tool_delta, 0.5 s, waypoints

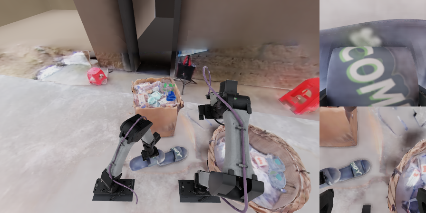R 251 517 399, 1 87 49, 100 -1 0, 90. L -74 982 344, 3 99 -11, 94 1 35, 68. Camera 1107, 0 75 66, 100 1 0

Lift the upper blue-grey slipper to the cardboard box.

L540496493481494425459
